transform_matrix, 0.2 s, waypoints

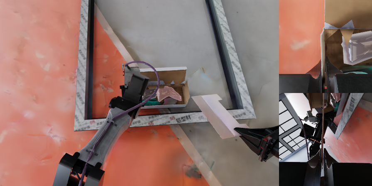R 336 -273 243, 70 48 -53, -59 -4 -81, 2. L 510 45 33, 60 2 -80, 6 -100 1, 2. Camera 222 16 810, 38 0 -93, 0 -100 0
right matrix: 0.412 -0.586 0.698 0.336 -0.875 -0.040 0.483 -0.273 -0.255 -0.810 -0.529 0.243; gripper: 0.002
left matrix: 0.799 0.057 0.599 0.510 0.053 -0.998 0.025 0.045 0.600 0.012 -0.800 0.033; gripper: 0.002

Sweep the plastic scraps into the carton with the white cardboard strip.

right matrix: 0.369 -0.555 0.746 0.355 -0.906 -0.035 0.422 -0.305 -0.208 -0.831 -0.515 0.217; gripper: 0.000
left matrix: 0.801 0.056 0.596 0.509 0.050 -0.998 0.026 0.045 0.597 0.009 -0.803 0.028; gripper: 0.001
